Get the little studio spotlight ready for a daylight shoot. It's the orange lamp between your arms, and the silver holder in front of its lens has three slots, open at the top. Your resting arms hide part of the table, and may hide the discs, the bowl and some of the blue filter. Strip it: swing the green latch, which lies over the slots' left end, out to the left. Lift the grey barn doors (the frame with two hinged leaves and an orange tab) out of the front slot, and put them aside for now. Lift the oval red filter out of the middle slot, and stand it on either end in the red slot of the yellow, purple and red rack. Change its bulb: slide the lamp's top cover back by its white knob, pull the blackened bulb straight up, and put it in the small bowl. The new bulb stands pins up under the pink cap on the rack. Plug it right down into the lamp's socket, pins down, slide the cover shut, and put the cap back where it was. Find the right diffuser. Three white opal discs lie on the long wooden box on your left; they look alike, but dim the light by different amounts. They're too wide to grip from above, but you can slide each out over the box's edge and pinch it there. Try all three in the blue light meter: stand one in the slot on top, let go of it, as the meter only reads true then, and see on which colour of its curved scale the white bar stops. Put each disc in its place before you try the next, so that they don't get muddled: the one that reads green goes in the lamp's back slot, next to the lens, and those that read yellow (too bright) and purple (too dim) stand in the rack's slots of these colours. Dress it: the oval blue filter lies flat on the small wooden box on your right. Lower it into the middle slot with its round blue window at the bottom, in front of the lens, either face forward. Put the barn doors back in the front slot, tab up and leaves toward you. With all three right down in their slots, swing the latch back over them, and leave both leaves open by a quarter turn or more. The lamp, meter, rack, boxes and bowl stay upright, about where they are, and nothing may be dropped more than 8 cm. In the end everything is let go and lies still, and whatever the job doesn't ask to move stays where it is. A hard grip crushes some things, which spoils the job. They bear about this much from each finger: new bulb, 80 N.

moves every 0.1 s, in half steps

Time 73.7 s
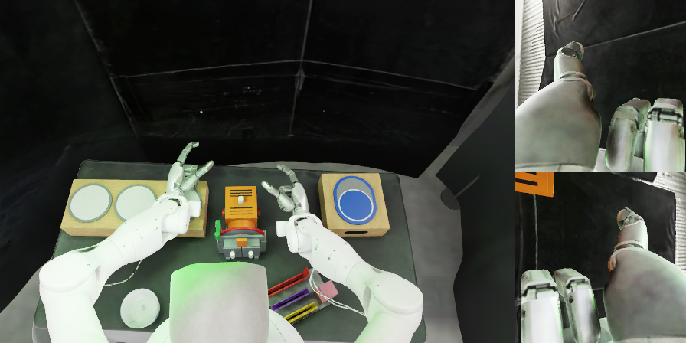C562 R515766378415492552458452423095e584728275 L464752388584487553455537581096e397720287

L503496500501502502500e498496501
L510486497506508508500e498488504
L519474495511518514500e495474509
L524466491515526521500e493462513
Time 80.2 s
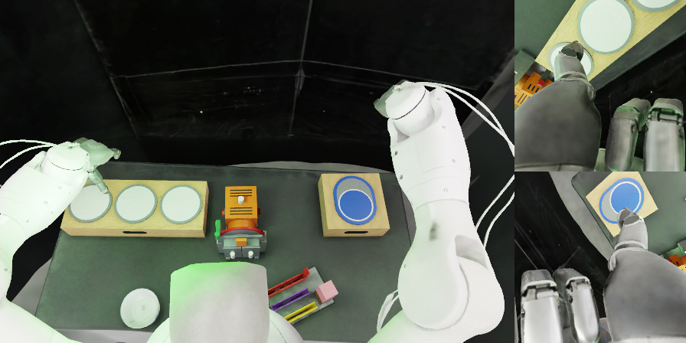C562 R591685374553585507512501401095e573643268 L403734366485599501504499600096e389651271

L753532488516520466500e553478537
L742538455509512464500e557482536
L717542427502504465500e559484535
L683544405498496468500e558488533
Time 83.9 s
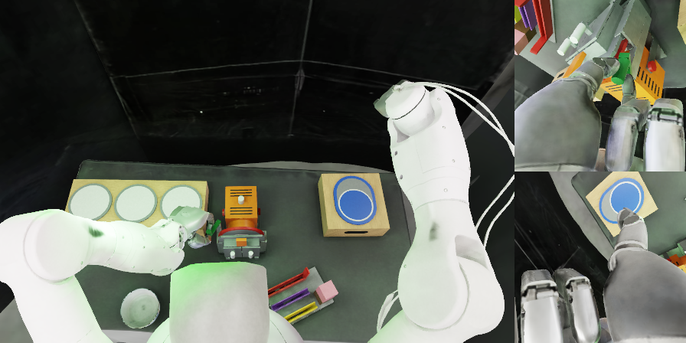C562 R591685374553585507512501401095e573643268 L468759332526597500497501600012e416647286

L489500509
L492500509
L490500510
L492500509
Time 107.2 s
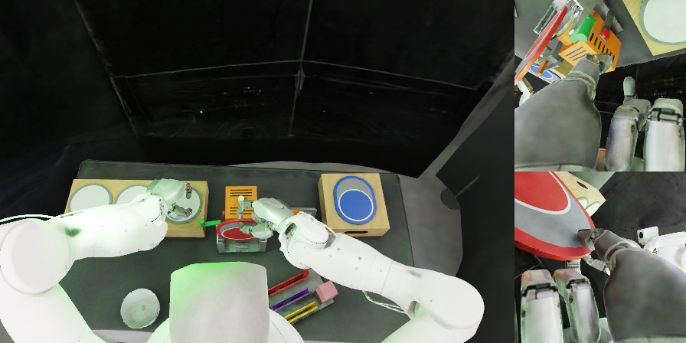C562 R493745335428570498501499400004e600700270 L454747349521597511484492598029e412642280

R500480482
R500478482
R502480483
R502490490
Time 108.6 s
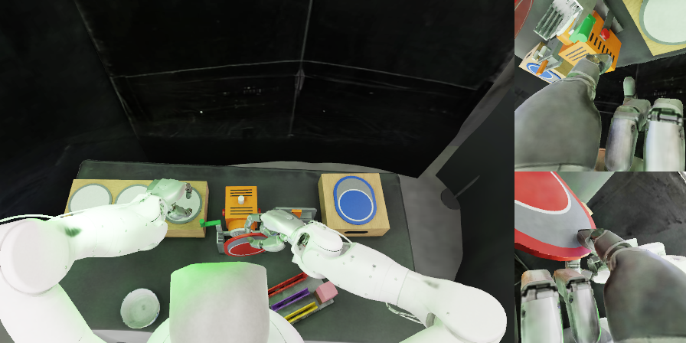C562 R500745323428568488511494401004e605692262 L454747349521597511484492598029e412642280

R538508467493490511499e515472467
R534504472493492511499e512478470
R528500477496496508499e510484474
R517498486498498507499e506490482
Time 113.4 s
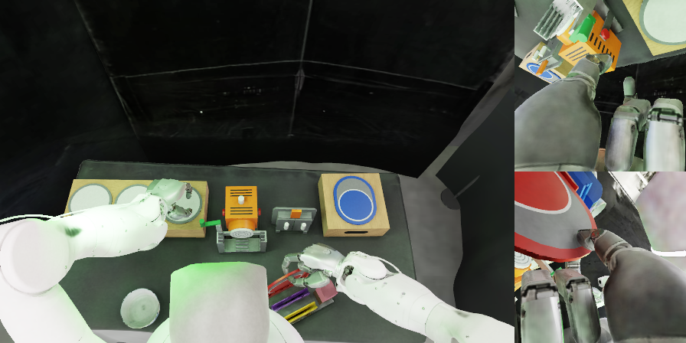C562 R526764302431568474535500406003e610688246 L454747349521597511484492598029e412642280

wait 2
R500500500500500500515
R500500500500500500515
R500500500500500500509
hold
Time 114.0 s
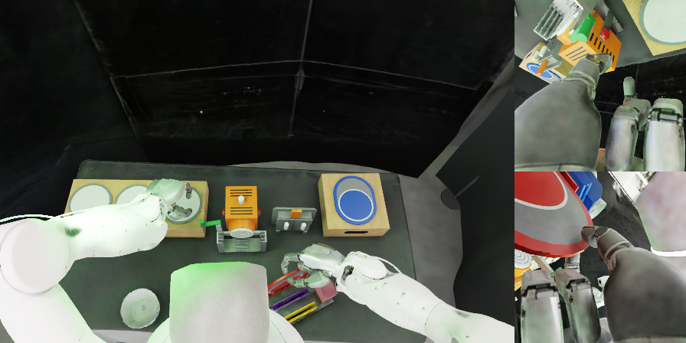C562 R526764302431568474535500406013e611688246 L454747349521597511484492598029e412642280

hold
hold
hold
R500488500500500500513
R499476498500500500513
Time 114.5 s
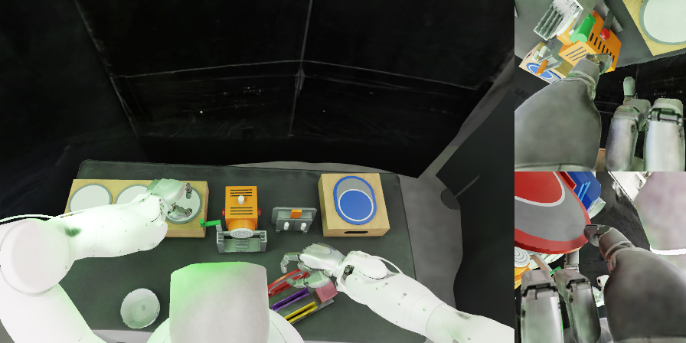C562 R526762302431568474535500406022e611688245 L454747349521597511484492598029e412642280

R500480500500500500507
R500480500500500500514
R500476500500500500514
R501480502502502499507
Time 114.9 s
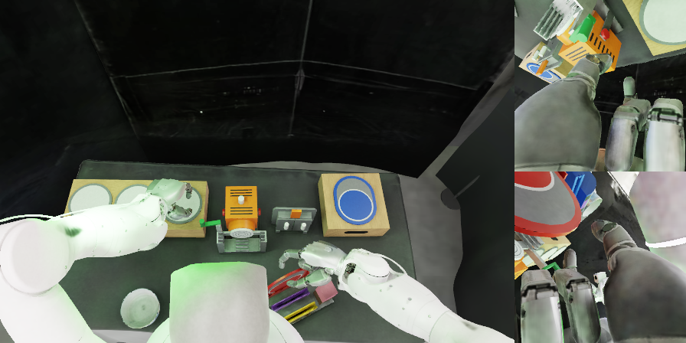C562 R526757302431568474535500406037e612690240 L454747349521597511484492598029e412642280

R500492500
hold
hold
hold
L514504504500506503500e503506507
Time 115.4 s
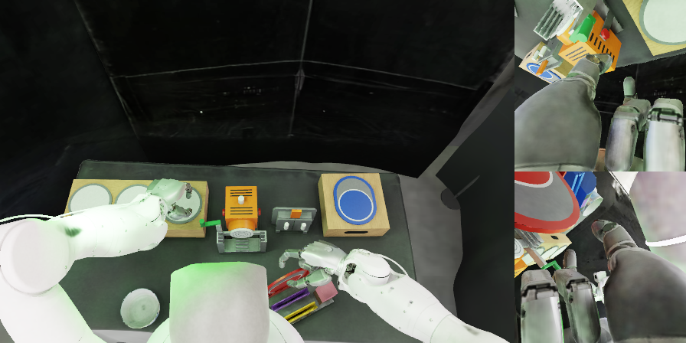C562 R526757302431568475535500406037e612691238 L454748349521597511485492599029e412643281

L547516513496518508500e511522527
L583532523493532513500e522544549
L611542529492542519500e529564564
L620544531494540521500e533580566
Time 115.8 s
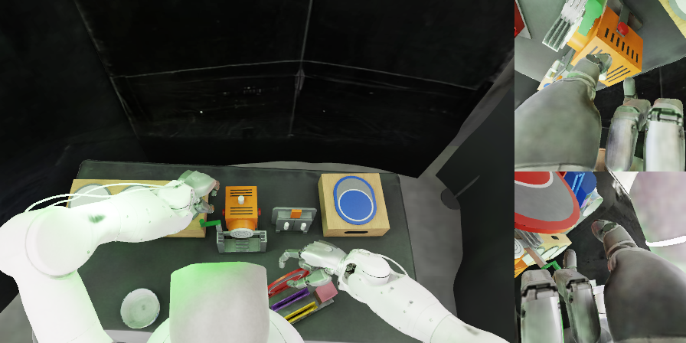C562 R526757302431568475535500406037e612691238 L473754355511599503511496599029e416653290

L615540533495534519500e534588560
L595534531495524517500e530586550
L567526525497514513500e523572535
L537516514498506507500e514544520
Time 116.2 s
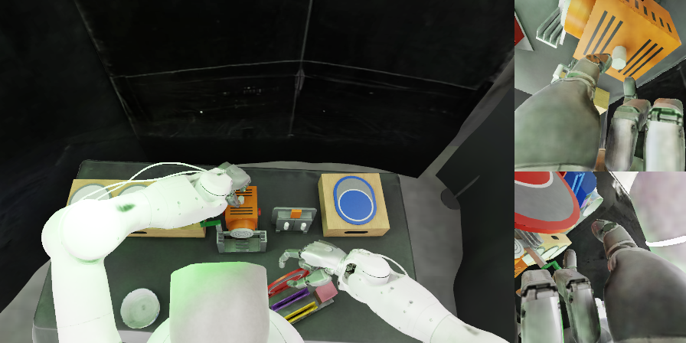C562 R526757302431568475535500406037e612691238 L491759362500600500527500596029e422668300

L514508504e505518506
hold
hold
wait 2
L500510500500500500507
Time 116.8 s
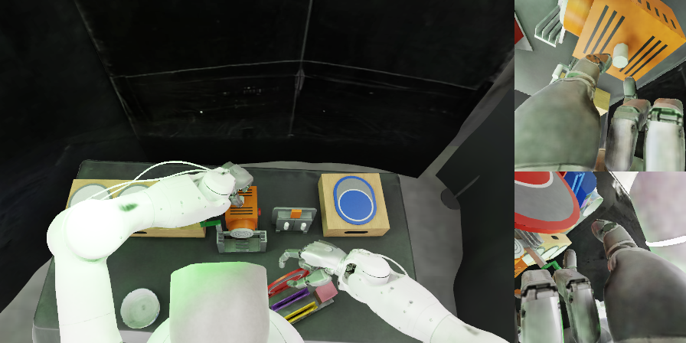C562 R526757302431568475535500406037e612691238 L492760362500600499527501596030e423671301

L500522500500500500507
L499520498
L499520498
L500524500
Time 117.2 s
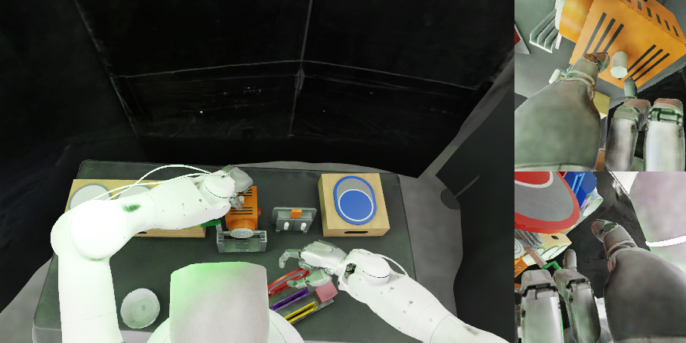C562 R526757302431568475535500406037e612691238 L492765362499600499527501596035e423673301

L500518500
L500508500500500500464
L500502500502500499464
L500500500500500500486
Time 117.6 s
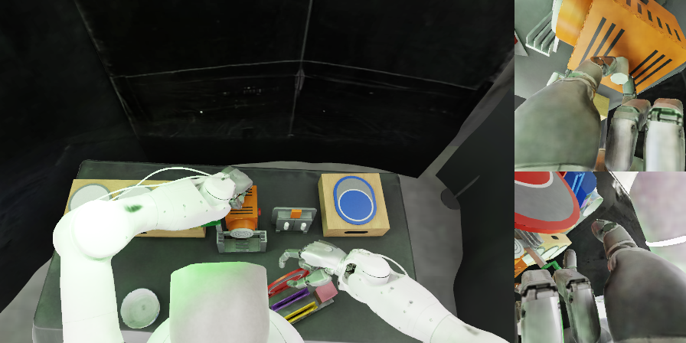C562 R526757302431568475535500406037e612691238 L492766362500600500527500596017e424674302

L500500500500500500486
L500500500500500500486
L499500511
L499500524
L500500528
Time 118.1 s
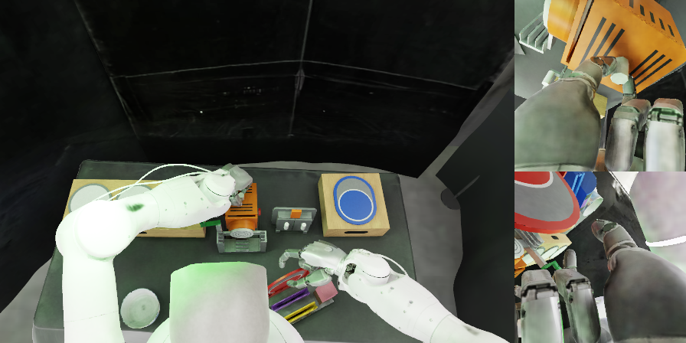C562 R526757302431568475535500406037e612691238 L491766365500600500527501596017e425675302

L500500528
L499500527
L498500520
L499500521
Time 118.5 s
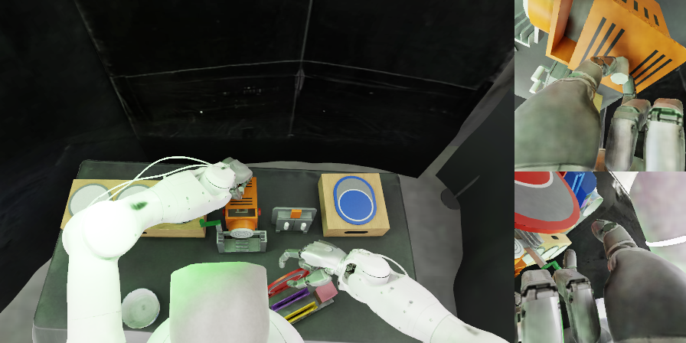C562 R526757302431568475535500406037e612691238 L491766370500600499527501596017e427677303

L500500526
L500500526
L499500524
L499500521
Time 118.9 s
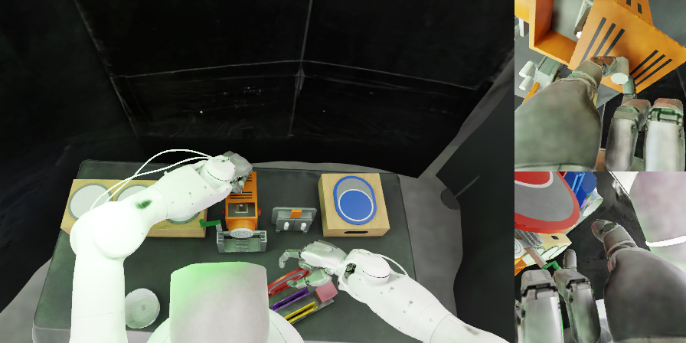C562 R526757302431568475535500406037e612691238 L491766375500600499527501596017e429680303

L500500518
L500500516
L499500514
L499500514
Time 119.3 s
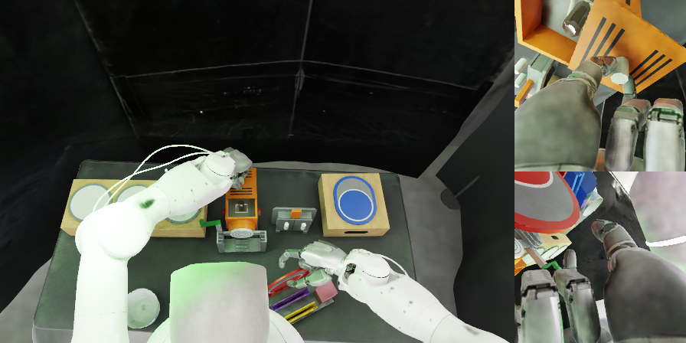C562 R526757302431568475535500406037e612691238 L491766379500600499527501596017e431681304

L499500514
L500500513
L499500511
L500500510
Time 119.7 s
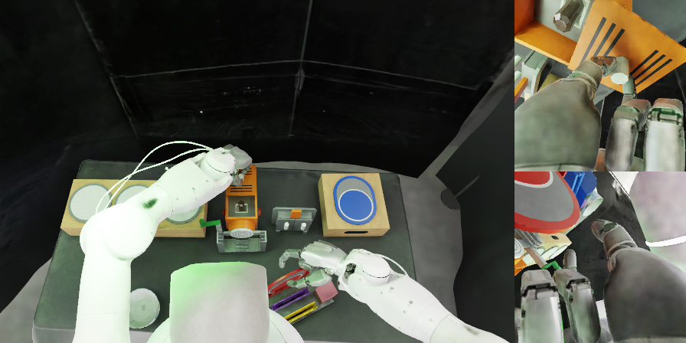C562 R526757302431568475535500406037e612691238 L491766381500600499527501596017e433683304

L499500508e497516503
L499500508e496516501
L499500508
L499500508
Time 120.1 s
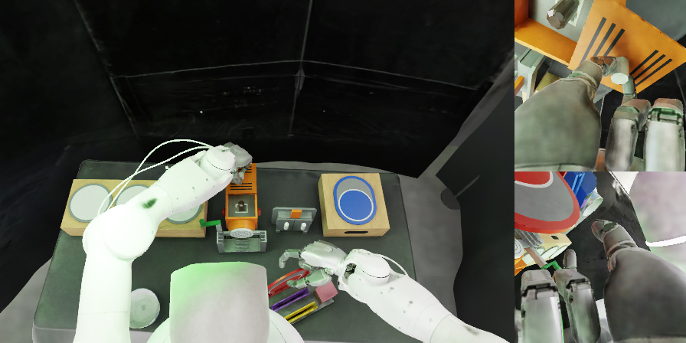C562 R526757302431568475535500406037e612691238 L491766383500600500527501596017e433685304

L498500507
L499500506
L499500508
L499500508
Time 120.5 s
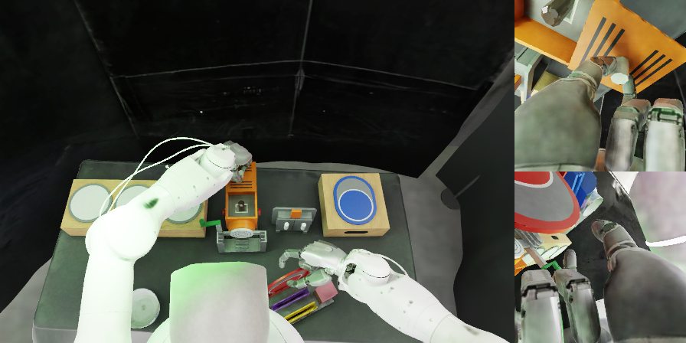C562 R526757302431568475535500406037e612691238 L491766384500600499527501596017e434687304

L499500506
L499500506
L499500508e498516501
L498500507e497516500
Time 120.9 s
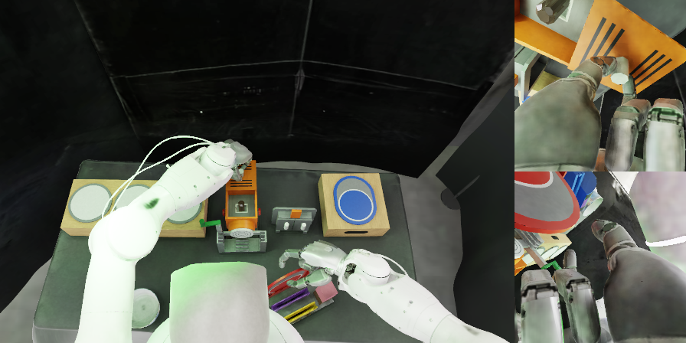C562 R526757302431568475535500406037e612691238 L491766386499600500527501596017e434688305

L500502503
hold
hold
hold
L500500500500500500522
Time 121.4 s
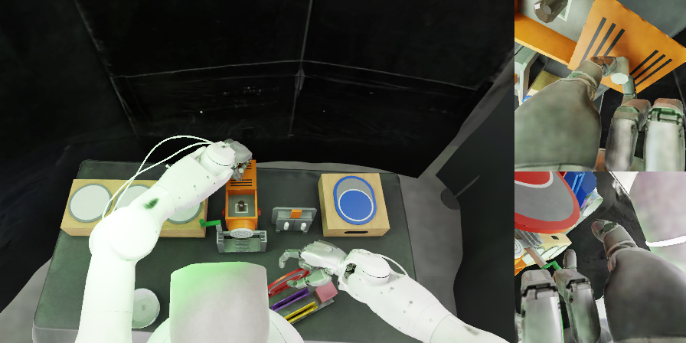C562 R526757302431568475535500406037e612691238 L491766386500600500527500596017e434689305

L500500500500500500522
L500500500500500500516
hold
hold
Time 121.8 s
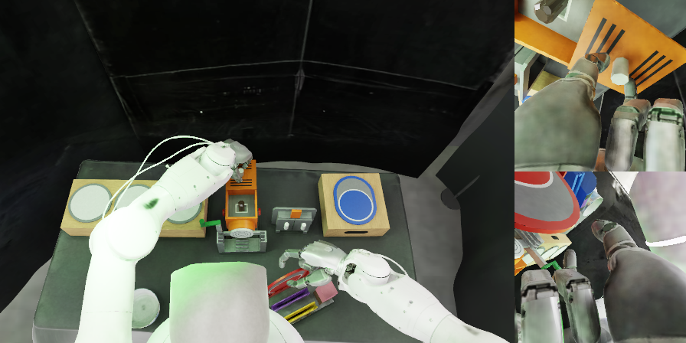C562 R526757302431568475535500406037e612691238 L491767386500600500527501596033e434689305

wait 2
L500488500
L500476500
L498470501
L498470501
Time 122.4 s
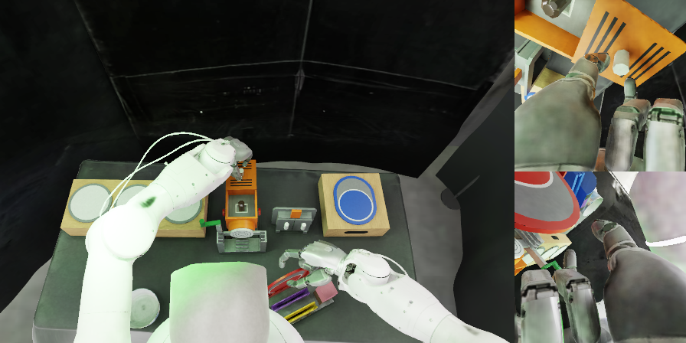C562 R526757302431568475535500406037e612691238 L491762386500600500527501596033e433686304

L498478501
L500490500
hold
hold
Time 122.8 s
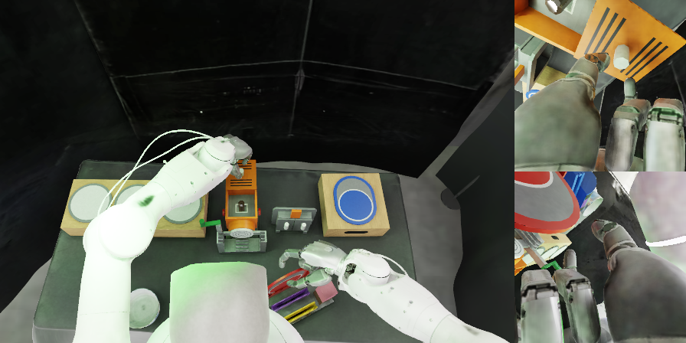C562 R526757302431568475535500406037e612691238 L491760386500600500527500596033e432684304

hold
L498500494504504502500e492494499
L495496478512514506500e466482496
L495488465519520505500e448474493
L499484470517516502500e455478493
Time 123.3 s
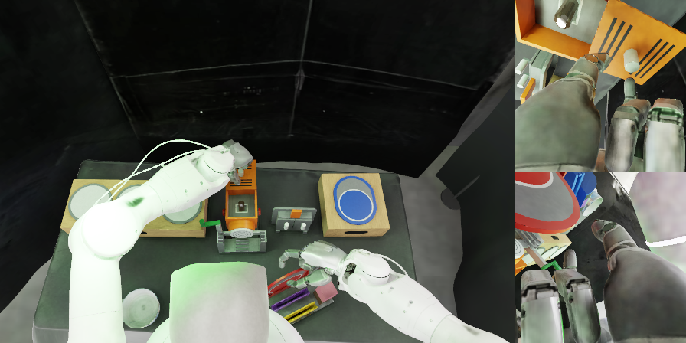C562 R526757302431568475535500406037e612691238 L491759381497600509537492593033e426681303

L500490487507508499500e481490495
hold
hold
hold
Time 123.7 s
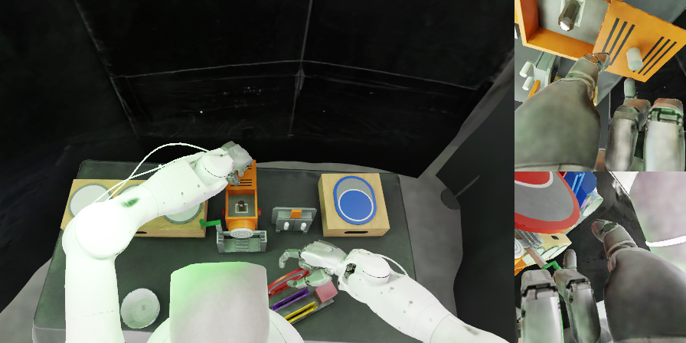C562 R526757302431568475535500406038e612691238 L491758380498599511539491592033e423680303

hold
L500506490e492502499
L498522468503508497500e473506496
L497536443505516493500e452510492
L499534426504518489500e442514488
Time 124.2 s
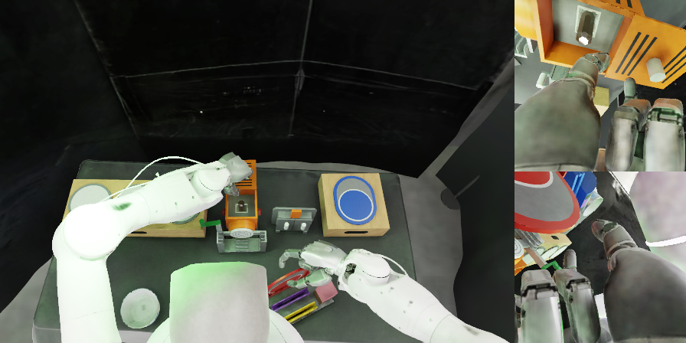C562 R526757302431568475535500406038e612691238 L491762373501599513544488589033e418681302

L502524426503516487500e445512486
L502512449502510490500e463508489
L500504482e486504496
hold
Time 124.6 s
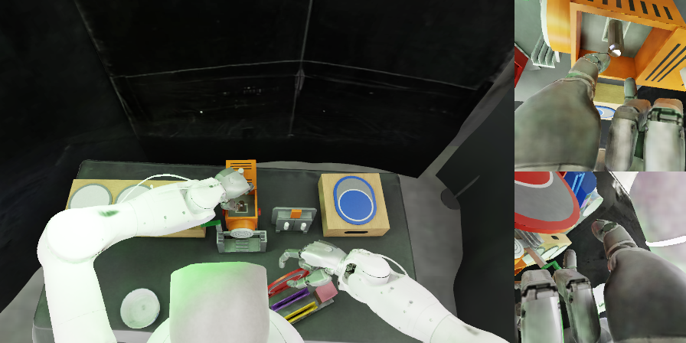C562 R526757302431568475535500406038e612691238 L491765362508599515550483585033e411683300

hold
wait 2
L500512497
L500524497
L500524500
